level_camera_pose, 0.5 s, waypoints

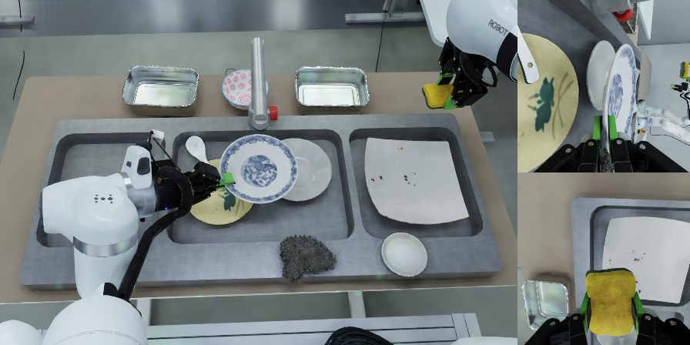R 386 646 530, 0 100 -1, 11 -1 -99, 44. L -55 762 393, 82 42 38, 38 -91 16, 7. Camera 878, 1 88 48, 100 -2 0
R596661383500600499511499401044 L486691348582542538538409516007

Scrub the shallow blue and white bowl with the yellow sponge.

R598661383500600500511500401005 L487691348582542538538409516000
